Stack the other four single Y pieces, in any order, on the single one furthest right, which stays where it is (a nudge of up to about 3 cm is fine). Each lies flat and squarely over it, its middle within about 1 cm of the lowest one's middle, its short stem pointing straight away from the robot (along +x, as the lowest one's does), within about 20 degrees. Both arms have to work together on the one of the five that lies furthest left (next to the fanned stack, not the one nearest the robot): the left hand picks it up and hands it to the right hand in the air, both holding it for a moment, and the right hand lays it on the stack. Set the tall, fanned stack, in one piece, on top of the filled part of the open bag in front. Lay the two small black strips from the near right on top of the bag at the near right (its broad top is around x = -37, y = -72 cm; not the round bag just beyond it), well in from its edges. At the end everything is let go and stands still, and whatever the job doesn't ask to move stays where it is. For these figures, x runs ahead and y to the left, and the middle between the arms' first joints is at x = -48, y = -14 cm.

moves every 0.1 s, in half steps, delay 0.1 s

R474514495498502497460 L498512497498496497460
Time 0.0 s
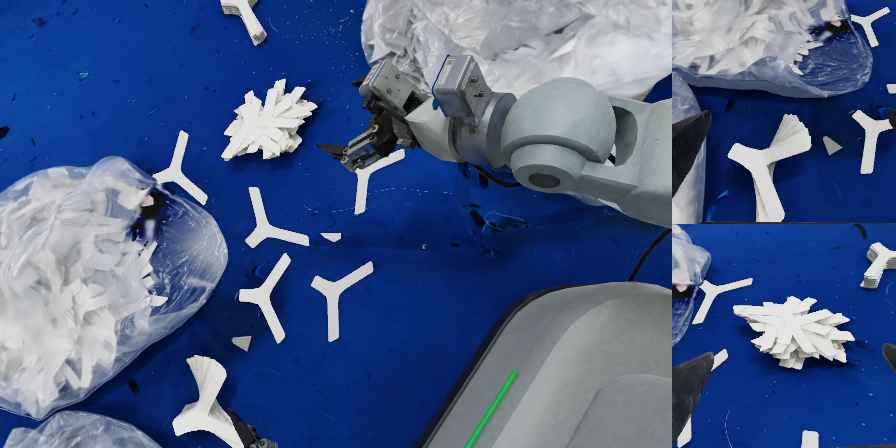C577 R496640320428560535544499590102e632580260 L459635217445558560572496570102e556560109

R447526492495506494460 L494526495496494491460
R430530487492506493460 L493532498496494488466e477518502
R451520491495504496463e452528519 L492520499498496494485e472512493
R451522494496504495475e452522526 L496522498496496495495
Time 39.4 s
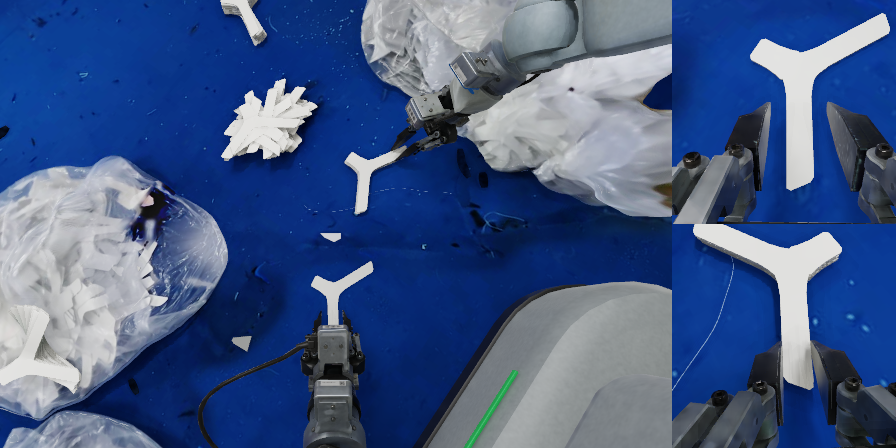C577 R525688323447580473457502590019e617555319 L498685251500576565600499502035e474576132

L504504499
R496500498 L504502499
R496500498 L504502499
L504502499
L504502499
L504502499
hold
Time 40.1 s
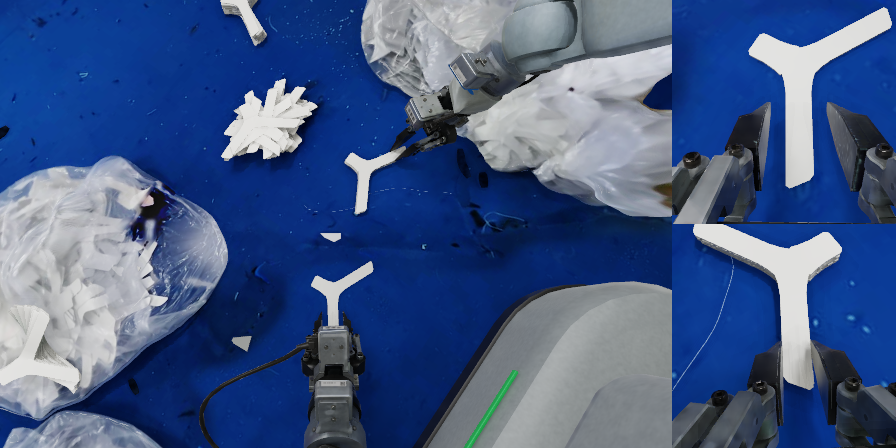C577 R525688323447580473457502590019e617555319 L499686250500576565600499502035e475576132

hold
hold
hold
R502500499498500501516
R502500499498500501516
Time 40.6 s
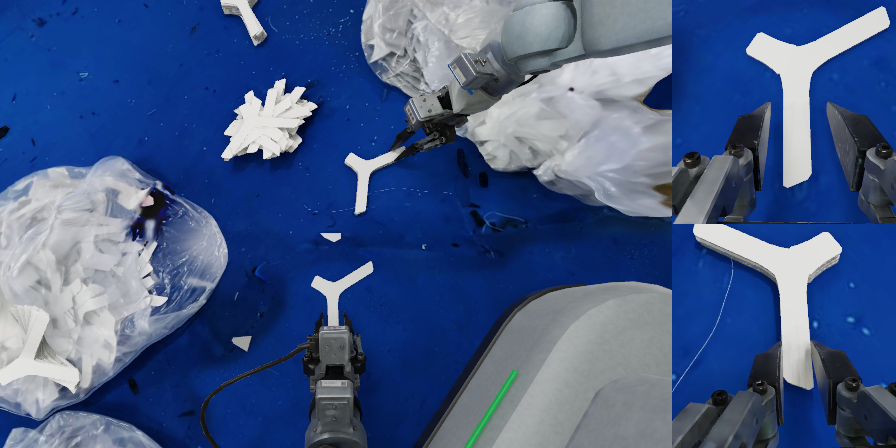C577 R524688322447580472457502590021e617555319 L499686250500576565600499502035e475576132

R501500502500500500512
hold
hold
hold
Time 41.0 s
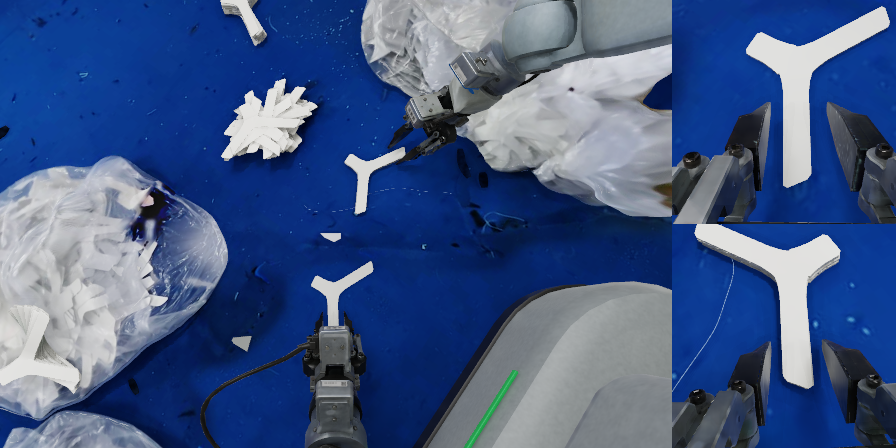C577 R525688322447580472456502590034e617555319 L499686250500576565600499502035e475576132

hold
R500488500500516500500
R500474500500532500500
R505474494499536498500
R506476491497536500500
R508480491498536501500
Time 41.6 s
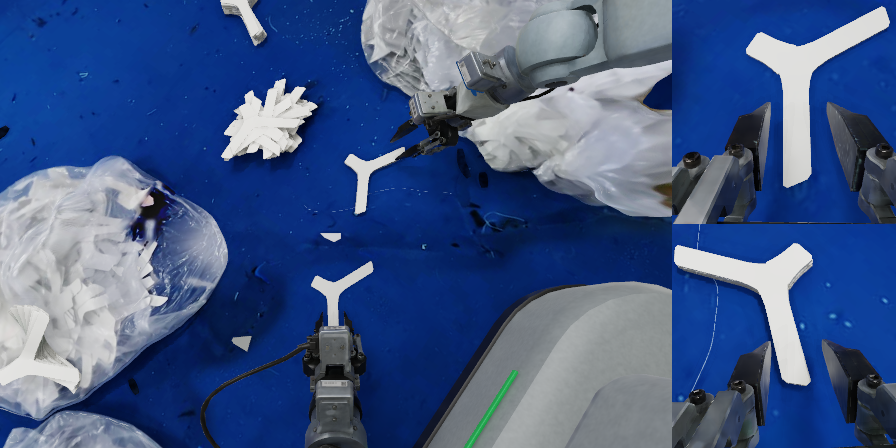C577 R524684324442580485478502597034e622551318 L499686250500576565600499502035e475576132

R512482493500538500500
R517486490499538498500
R519486488497536500500
R526488491499536498500
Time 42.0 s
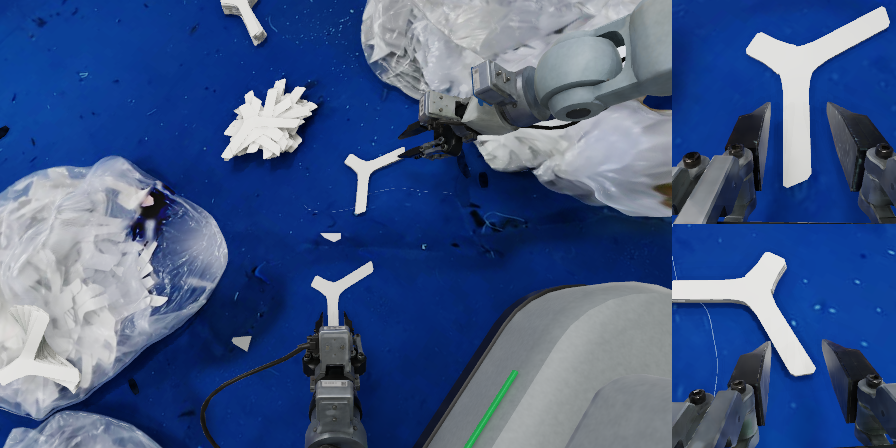C577 R527680324440580502506502600034e628548316 L499686250500576565600499502035e475576132

R528490491500536500500
R532492489498536501500
R534496489497538500500
R534498489499538498500
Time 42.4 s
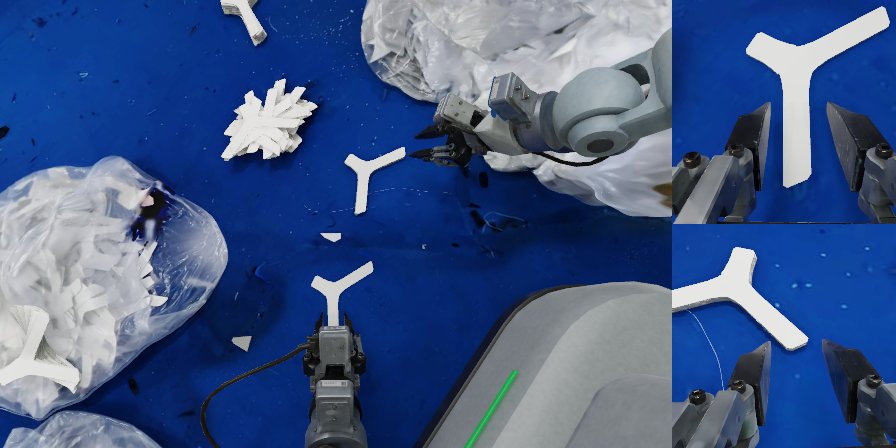C577 R533679324443580518534502594034e632547313 L499686250500576565600499502035e475576132

R533498488498536501500e522514469
R535500487498536501500e522516466
R536500491499538498500
R533500491497538500500
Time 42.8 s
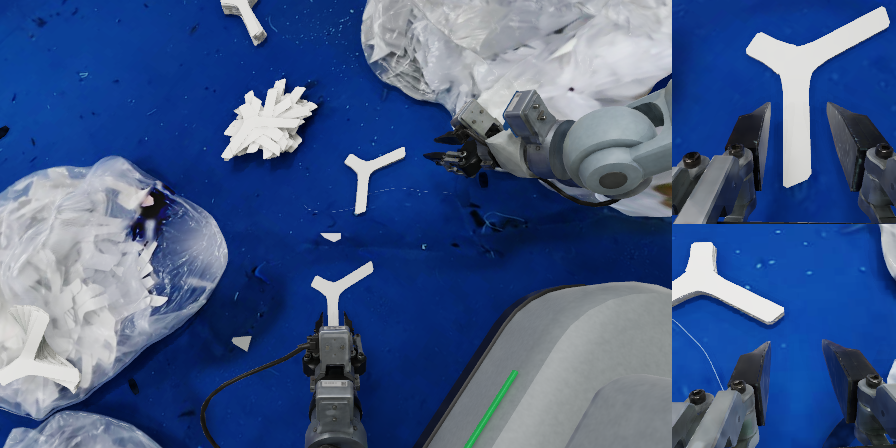C577 R540678323450580533558502581034e636550308 L499686250500576565600499502035e475576132

R531498492498538501500
R537502490500538500500
R539502489498538501500
R536506491497538500500
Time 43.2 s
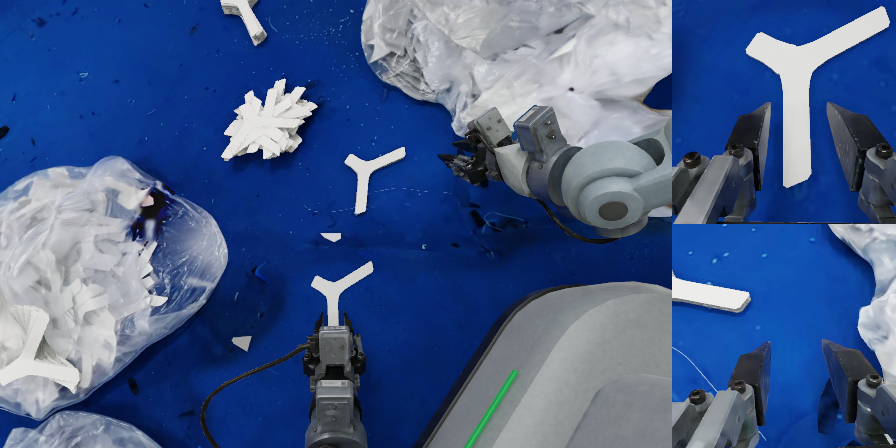C577 R547678322461580546578503562034e638555302 L499686250500576565600499502035e475576132

R532506493499538498500
R525508494498538501500
R524510495498538501500
R519516498500526500500e499532461
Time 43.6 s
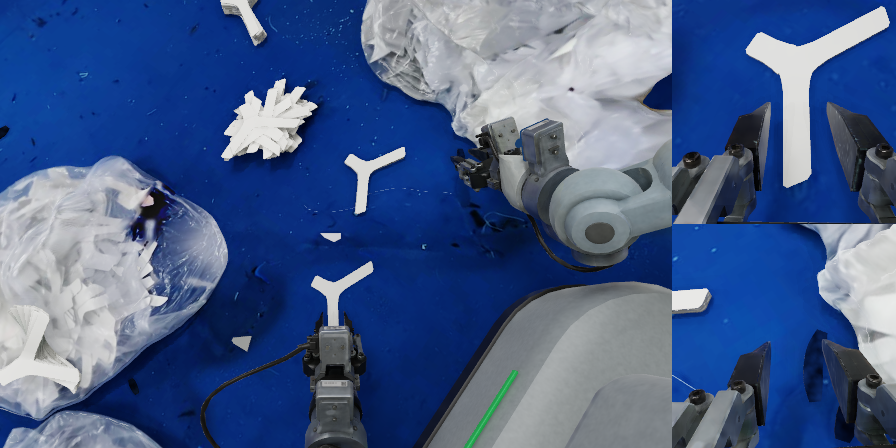C577 R553680320475581554592503538034e638560296 L499686250500576565600499502035e475576132

R512520499499512498500e499524471
R516520501500508497500
R512518503500506497500
R510516500500506500500
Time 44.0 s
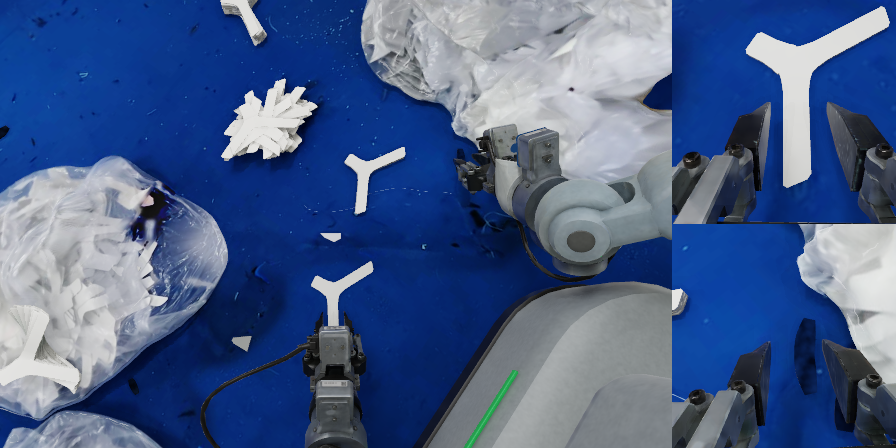C577 R555683320480581556596503529034e637565290 L499686250500576565600499502035e475576132

R508514501500506500500
R507516500
R507512502500504500500
R504506502
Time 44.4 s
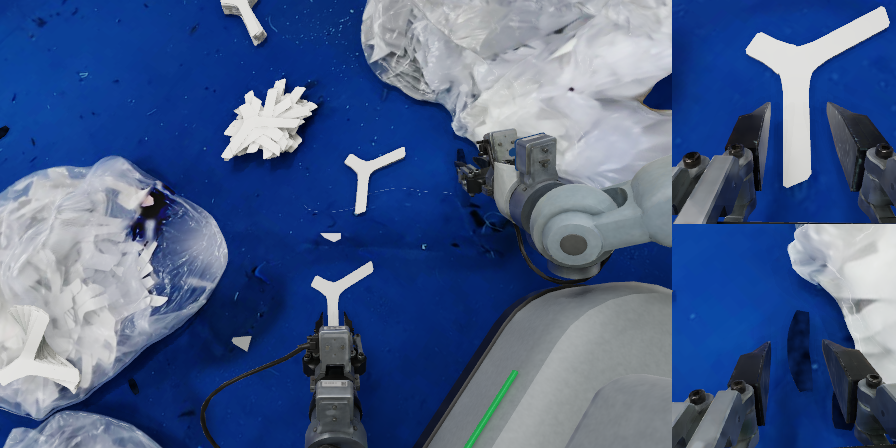C577 R557686320482581556596503526034e637567288 L499686250500576565600499502035e475576132

hold
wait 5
R502506503500502500500 L500506500
R502512506500504500500 L499510498
R501514504 L498514497
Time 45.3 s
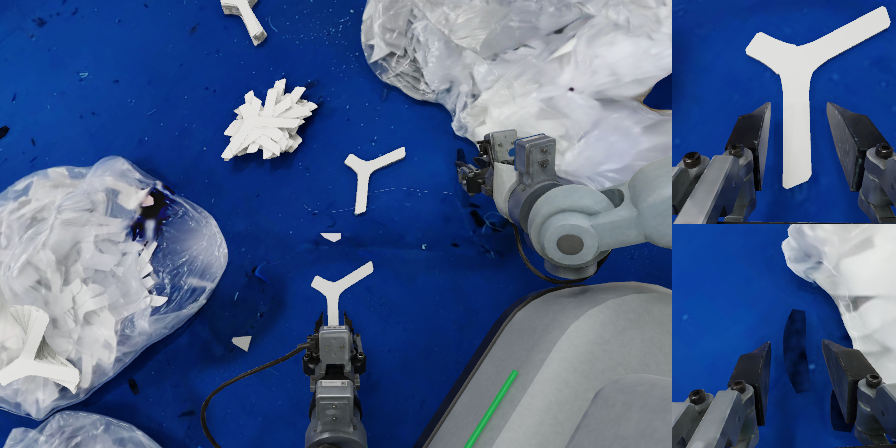C577 R557687320483581557597503524034e636568288 L499687251500576565600498502035e475577132

R501512504 L499514498
R501510502 L500512497
R500508500 L502508499
R499508498 L499508498
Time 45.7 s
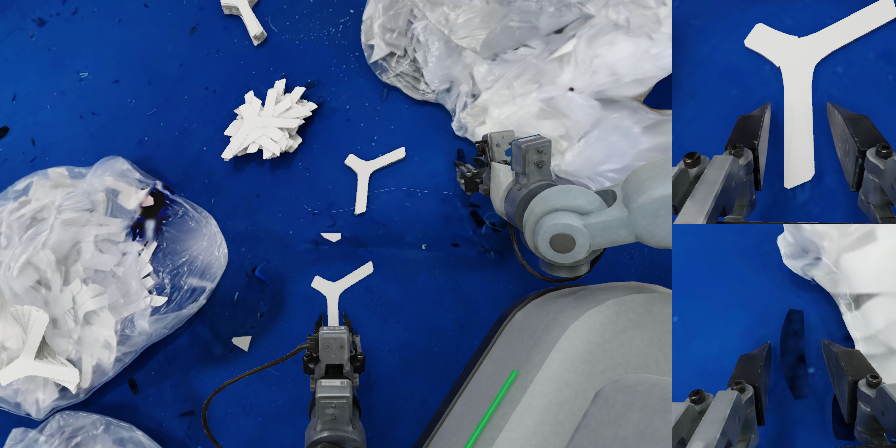C577 R557689321484581557597503523034e635569287 L499689250500576565600499502035e475577133

R502508499 L500506500
R500500500 L500500500
R500500500 L500500500
R502498499
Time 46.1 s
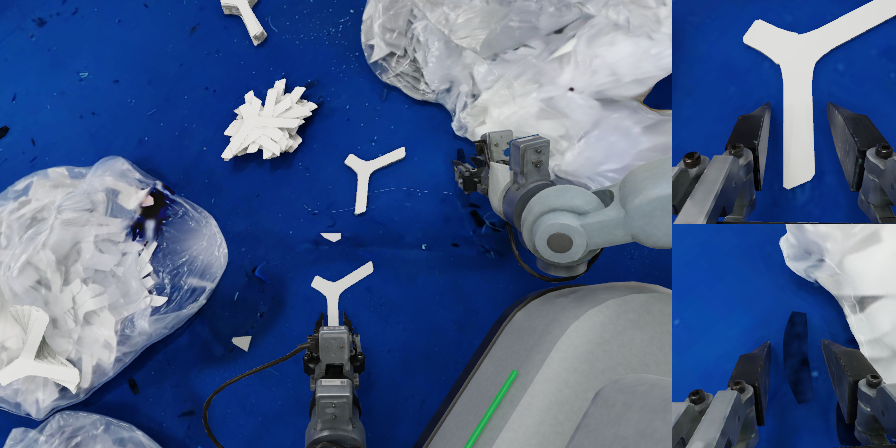C577 R557690322483580557597504523034e635569287 L499690250500576565600498502035e476578133

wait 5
L499502498
L499504498
L499506498
L500500500
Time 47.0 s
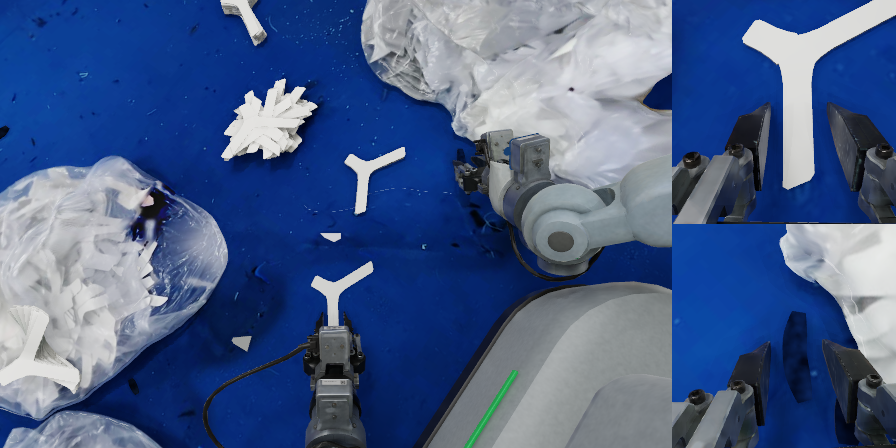C577 R557689322483581557597503524034e635569287 L499690251500576565600498502035e476578133

L500500500
hold
hold
hold
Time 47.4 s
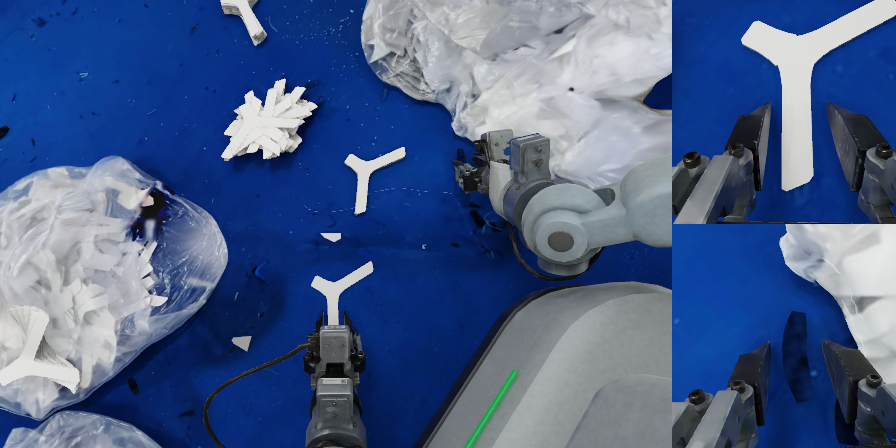C577 R557689322483581557597503524034e635569287 L499690251500576565600498502035e476578134

R500500500501500502494 L500502500500500500494
R500502500501500502494 L500502500500500500494
R498502501501500502488 L499502498500500500488
R498504501500500500488 L496504498500500500488
R497502500500500500488 L497502500500500500488
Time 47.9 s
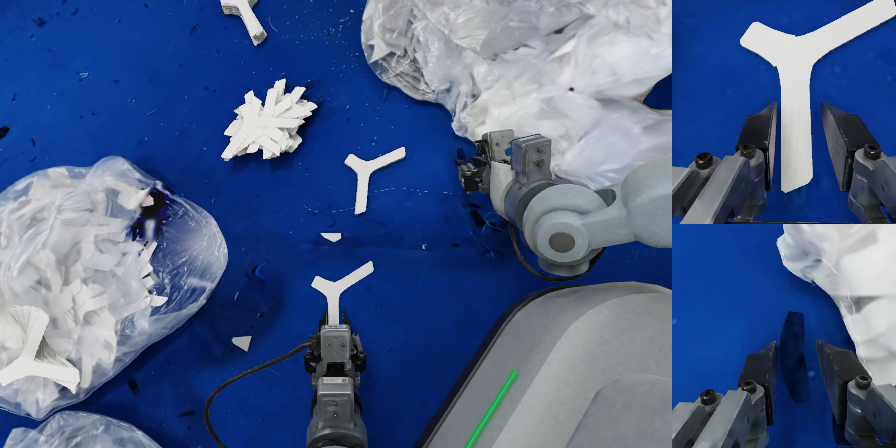C577 R557690322483580557597503523024e635569287 L500690251500576565600498502025e476578134

R496502498500500500488 L496502498500500500488
R496502498500500500490 L496502498500500500489
R497500500501500502492 L496502498500500500494
R499500498501500502493 L496502498500500500494
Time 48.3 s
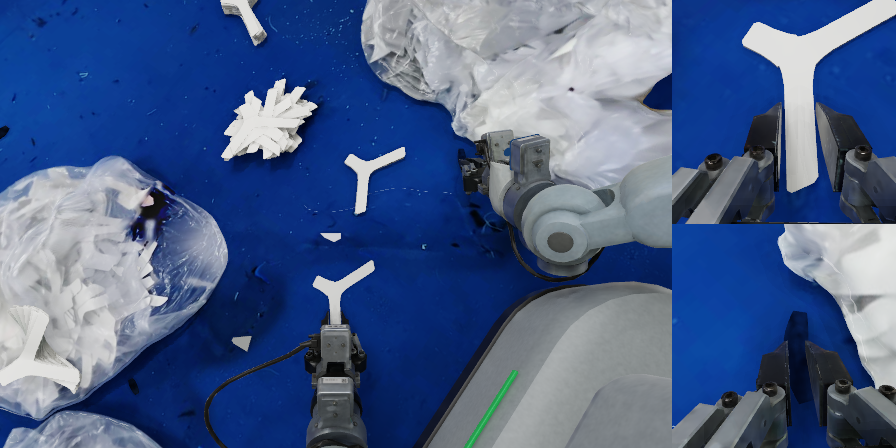C577 R557690322483580557597503523012e635569287 L500690251501576565600498502021e476578134

R499502498500500500495 L496502498500498500494
R499502498500500500495 L496502498500498500504
R499502498500500500504 L498502497
hold
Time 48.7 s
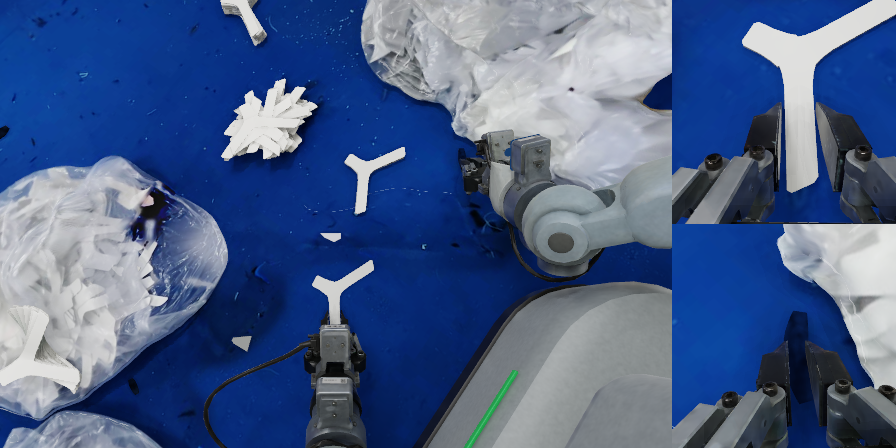C577 R557690322483580557597503523012e635569287 L499690251500576565600498502021e476578134

hold
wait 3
R497454500 L502466509498504501500
R499408498500504500500 L504430519500508500500
R497400502 L509430553504506499500
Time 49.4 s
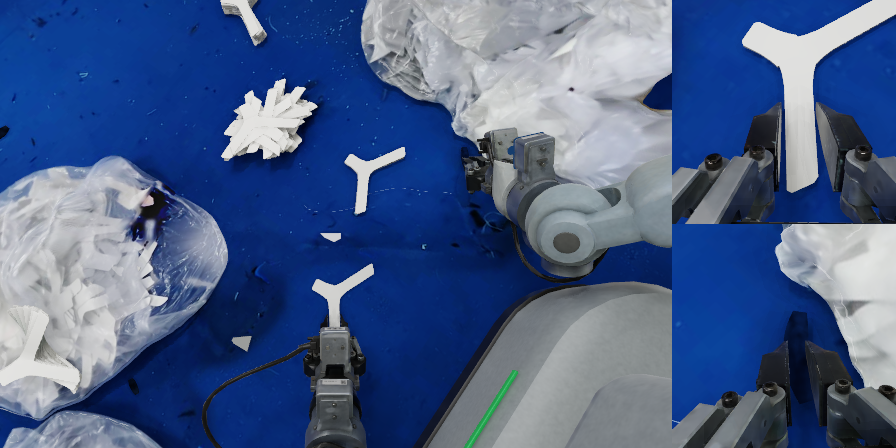C577 R558684322485580558597502522012e637567288 L499687250501577563600498501021e475577133

R498416501 L517454572504506499500
R505424504498502501500 L520470574504506499500
R502452503e516476505 L509478548e508516521
R514460512e520468507 L509490546e512518523
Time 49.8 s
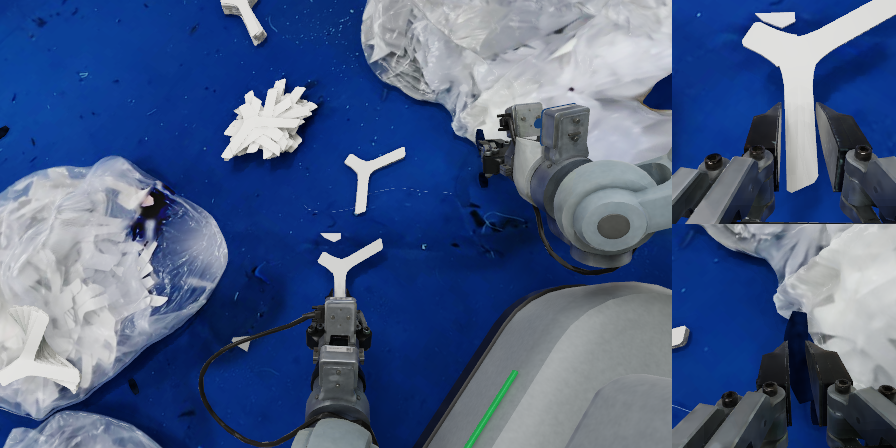C577 R559669322486581557598503521012e642557294 L502680261504577564600498497021e473578138

R536454518500504500500 L513496558503502500500
R542442526 L519490573504504499500
R524464515 L506492545
R529476519 L508494544501504502500
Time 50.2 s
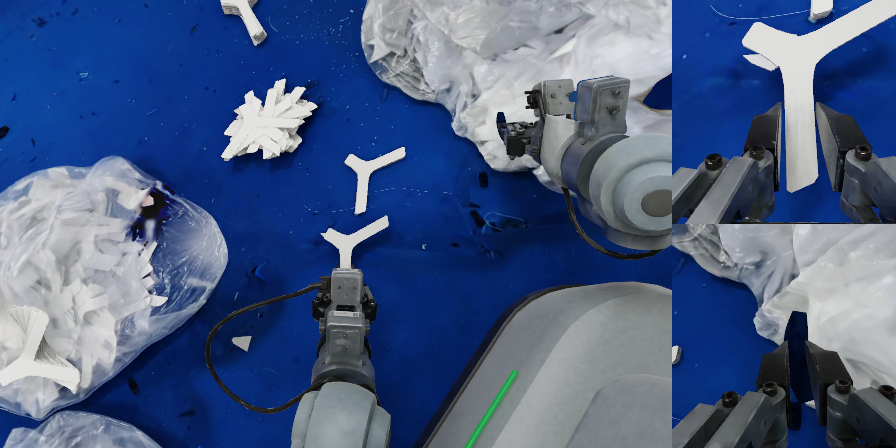C577 R566659326487580558598503519012e646545299 L504679271505576565600498495021e476583146

R546474525500502500500 L513496555
R559466536 L517490572503506500500
R534478519 L509494546
R536486521500502500500e507456510 L505494544
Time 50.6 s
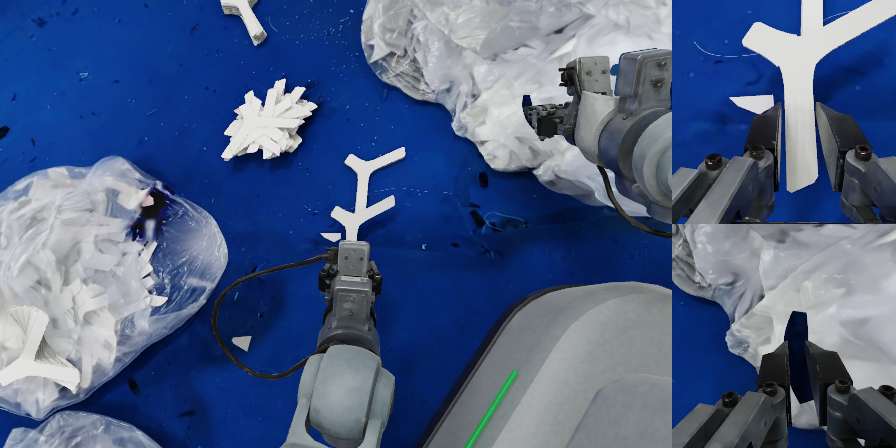C577 R574655331488581558598503518012e647534305 L506679280506576565600498493021e477585153

R549486526e505442514 L513496555502504499500
R563482538 L518490571503506498500
R541490525 L506494545
R541498525502500499500e506472498 L508496544
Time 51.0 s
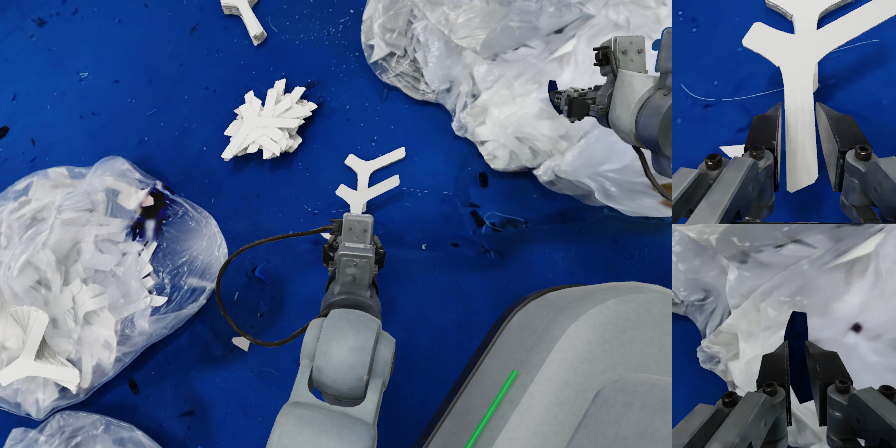C577 R584653336488581558599503516012e647523309 L508679290508576565600498491021e478587162

R551502532500504500500e514470489 L515498554500504500500
R569504539 L520492570
R542500526 L508494544
R542502526e530492460 L507512532501502502500
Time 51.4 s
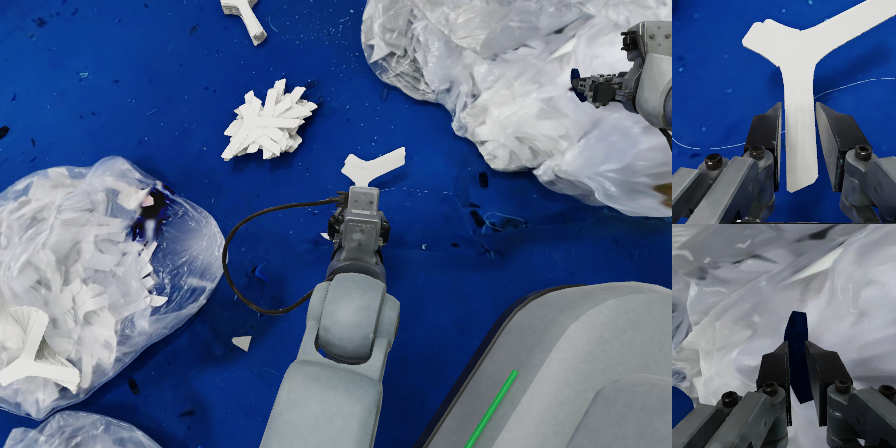C577 R594654341489581558599503514012e648517308 L511679299509576564599498489021e480589171

R549506533502502499500e543498441 L507528537501504502500
R564506539502506499500 L512528543e505498554
R537502530 L503518528e499496538
R535502524 L498508514
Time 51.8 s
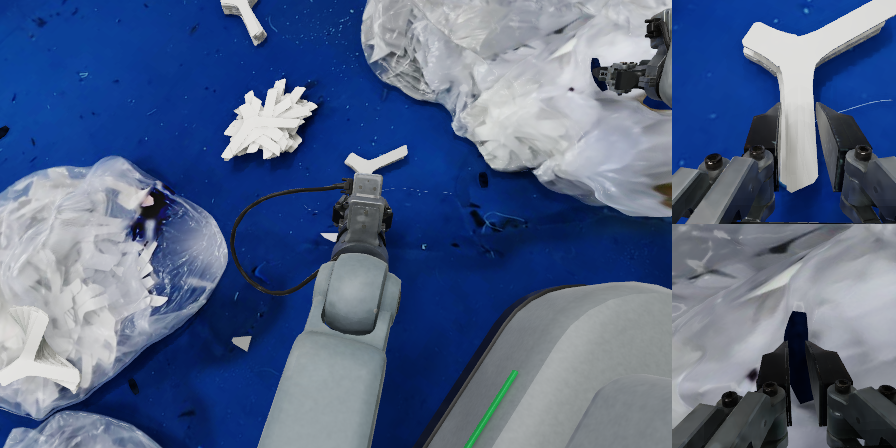C577 R603655347490581558599503513012e654515301 L513685305510576564599498488021e481589178

R533502521e517500472 L499500508
R533502521502502499500e516502471 L503496508
R523500518 L506494508
R514500515 L506494508
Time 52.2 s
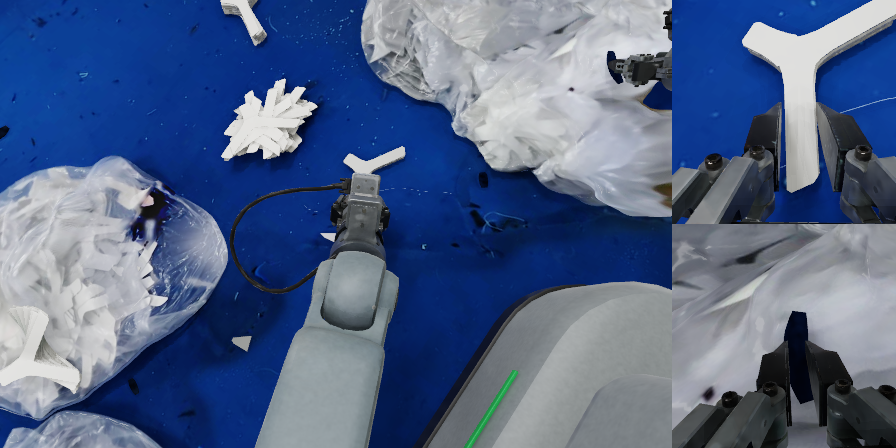C577 R610656350491581558599502512012e656514297 L512687305509576564599499488021e481589180

R514500512 L507494510
R514502509 L506494508
R513502510 L506492508
R512500509 L506494508
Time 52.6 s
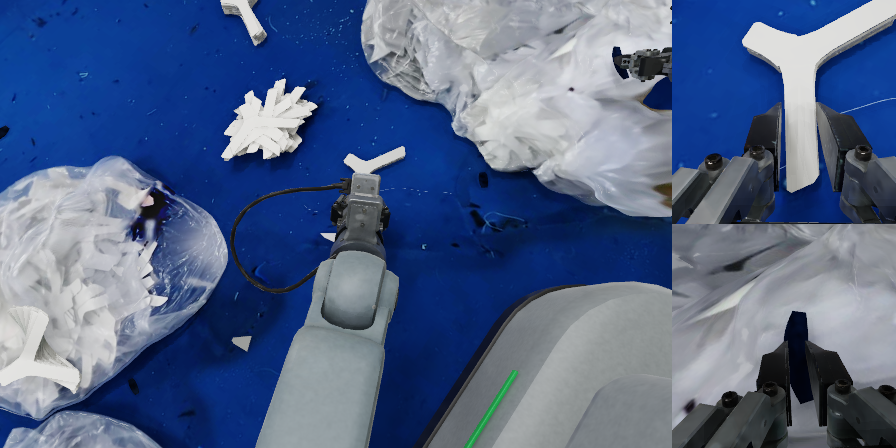C577 R612656352491580559599503513012e657514296 L512687306509576564599498488021e482589180

R512500509500502500500 L506494508
R506500505 L506492508e490494507
R501500504 L506492508e490494507
R497498502 L502490509
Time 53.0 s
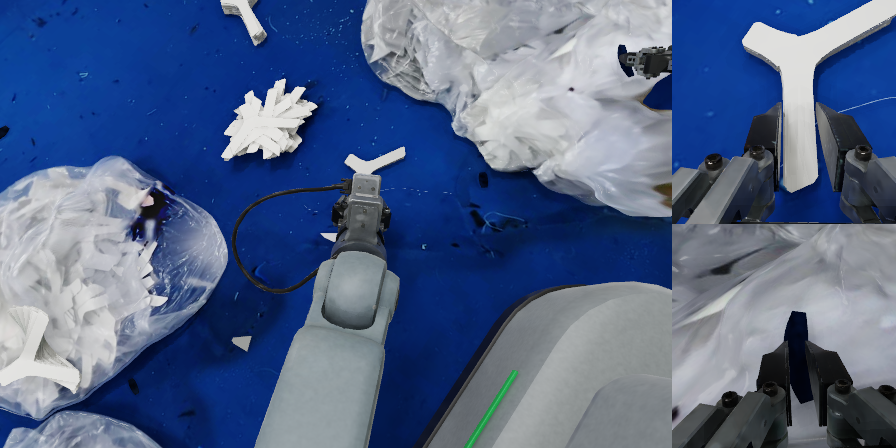C577 R615656353491581559599502512012e657514296 L512687305509576564599498488021e481588180

R497498502 L503492508
R497498502 L503492508
L503492508
L503492508
L503492508
L502494506
L504494505
L502496503
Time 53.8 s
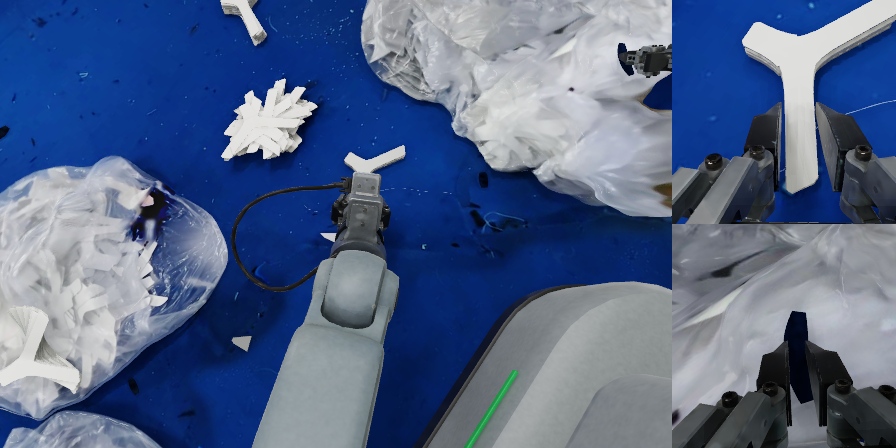C577 R615656354491580559599502512012e657514296 L512687306509576564599498488021e480588181

L502496503
L502496503
L502498503
L502498503
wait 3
R500506500
R500512500
R501510502
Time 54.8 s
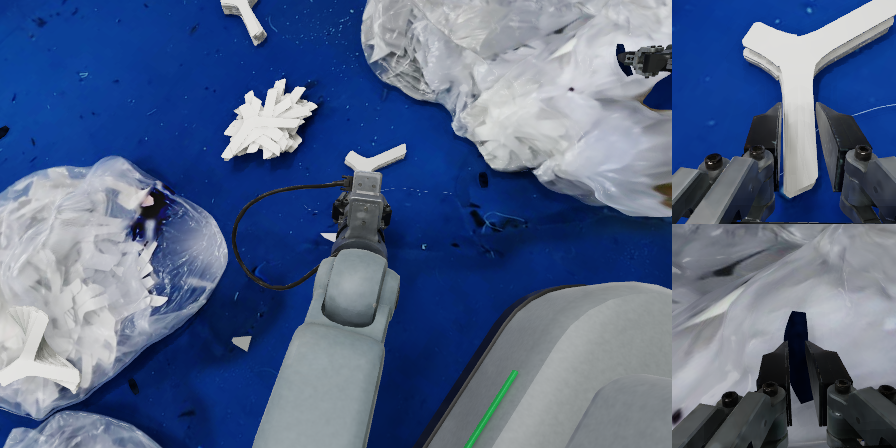C577 R614657353491581559599503512012e657514296 L512686307509576565599498488021e481588181

R501510502
R501512502
R501512502
R502508503
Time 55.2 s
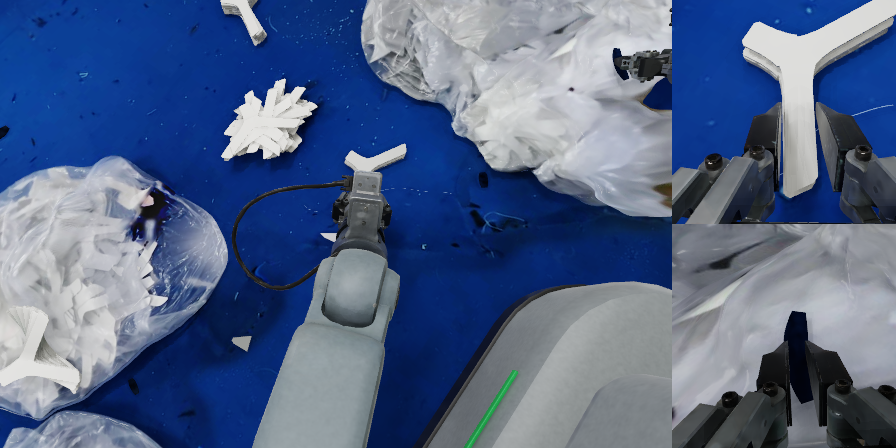C577 R614659353491581558599503511012e656516296 L512686307509576565599498488021e481588181

R501506504
R501506502
R501506502
R501506502
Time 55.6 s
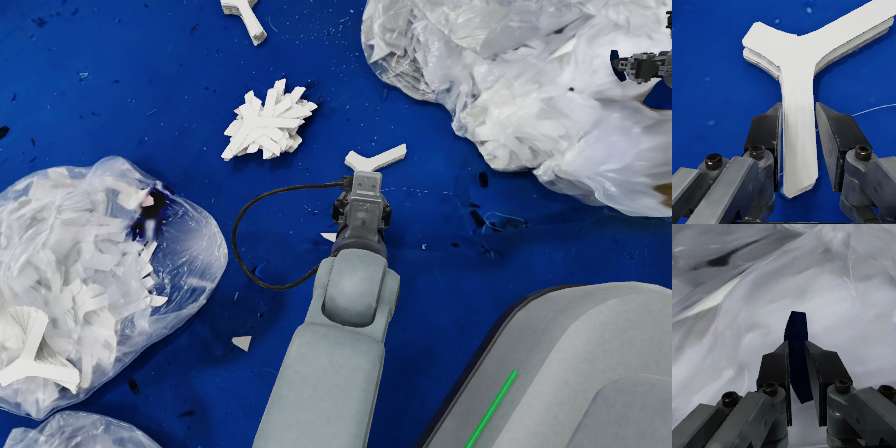C577 R614660353491581558599503511012e656517296 L512686307509576565599498487021e481588181

R501508502
R500500500
R500500500
R500500500
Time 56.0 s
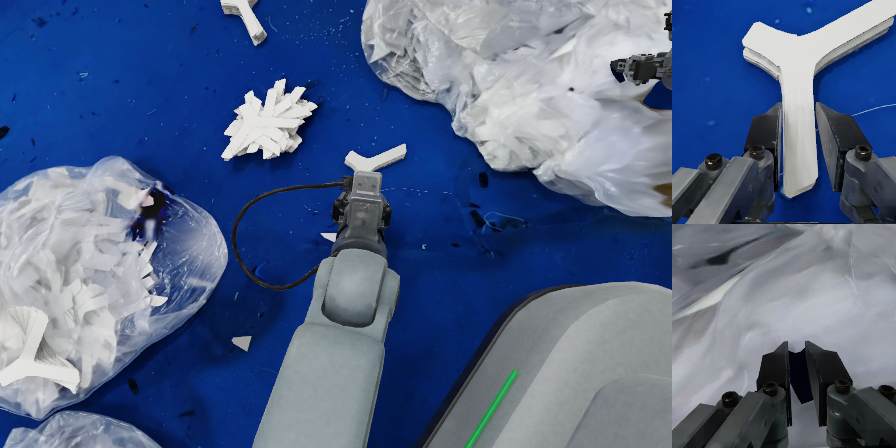C577 R614661353491580559599503511012e656518296 L512686307509576565599498487021e480588181

hold
R500500500500500500523 L500500500500502500515
R500500500500500500523 L500500500500502500515
R502500499500500500517 L497500500500500500511
R502502496499500498506
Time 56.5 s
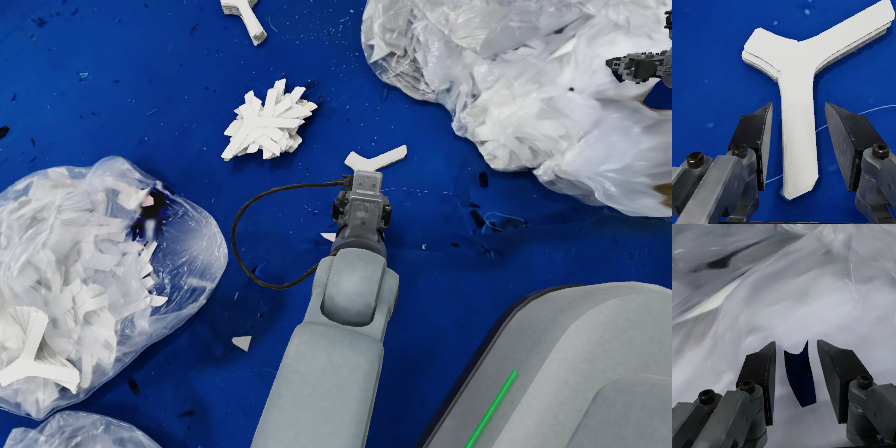C577 R614661354491580559599503511030e656518296 L513686307510576565599498487034e480588181

R502502496
R500502497
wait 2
R484468482498502501500 L498470497503502498500
R466436468498504501500 L498438497506504498500
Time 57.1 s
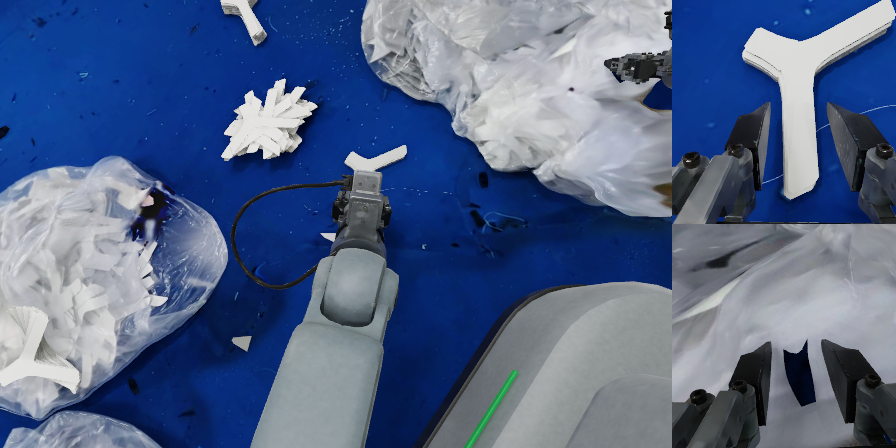C577 R614660353492581559599502511033e656517297 L512686306510575565599498486035e479588180

R446450461 L492434493509504498500
R439478455501502502500 L492442489509504498500
R440494450e502532493 L487456480506504498500
R459498468e508528481 L491470492
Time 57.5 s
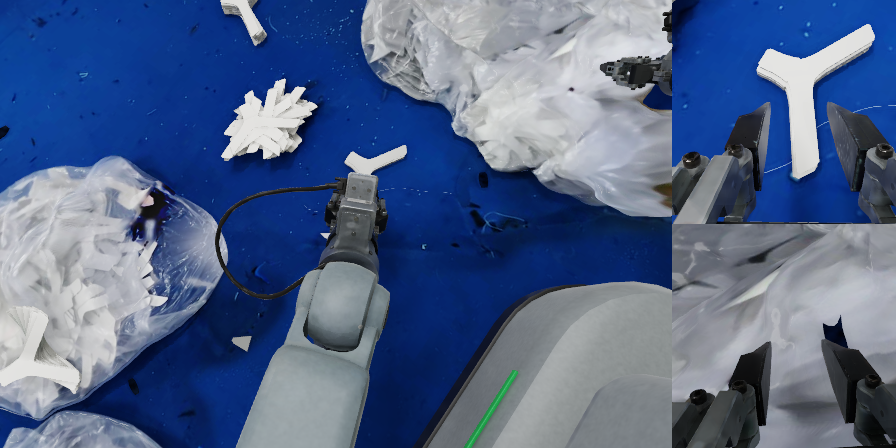C577 R605652345493580559600502509033e656514297 L510675303513573568599498484035e474585173

R462500469498504501500 L489476488504502499500
R454500462 L484474475504502499500
R434500452500502503500e501554482 L475474466504502499500
R460500470e507542472 L486480485
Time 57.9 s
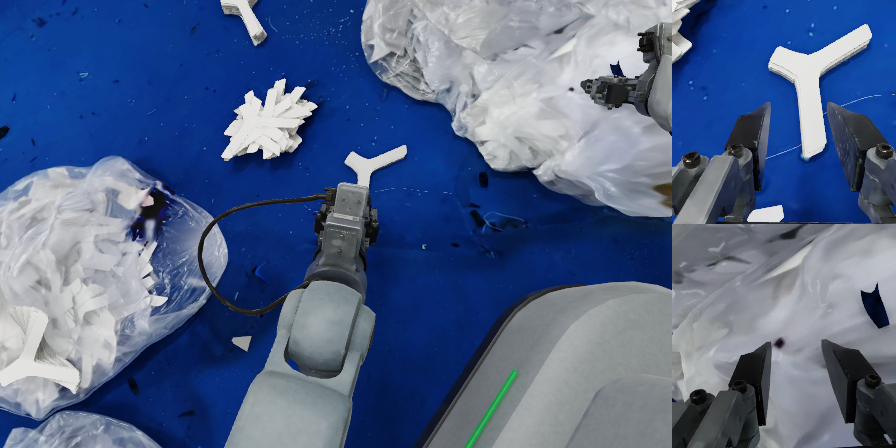C577 R596652338495581559600502507033e656521296 L507671298514571569598498482035e470583167

R462506469 L485482484504502499500
R454510462502504499500 L480480473507504500500
R440514450 L470482463
R457510469 L486486481
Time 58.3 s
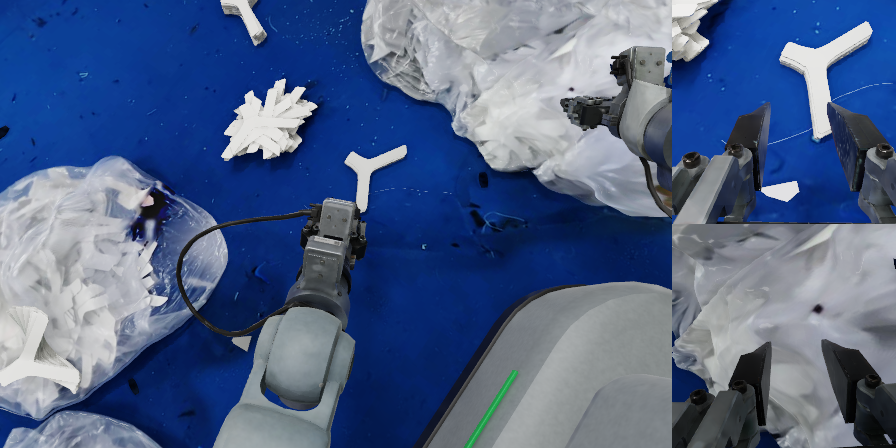C577 R588653330496580559600501505033e656532291 L502668293516568571598498481035e466580160

R461514471e496552468 L490484483504502499500
R455520463500504500500e491572454 L483480473506504498500
R449528451 L470484460504504499500
R465518473 L486486481
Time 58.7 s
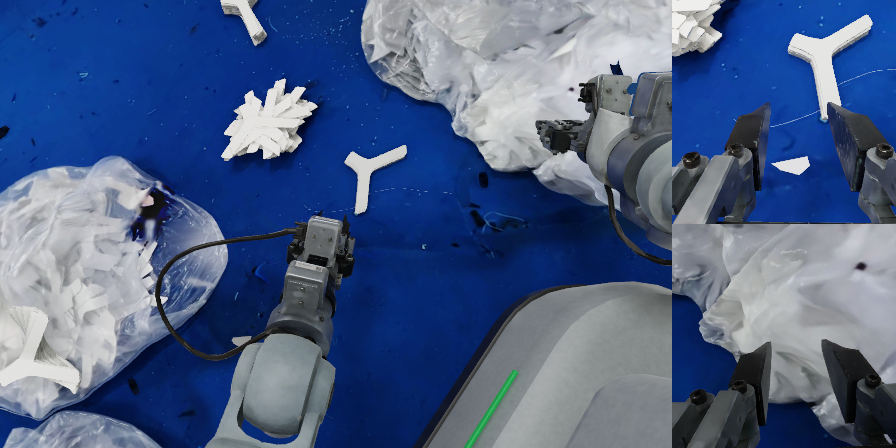C577 R579656323496581559600502503033e654544284 L498665287518566573598498479035e463576154

R469526475 L486486481
R463536470500504500500 L483480473504504499500
R456544458 L471482464506504501500e494480455
R466554471 L471482464506502501500e498482457
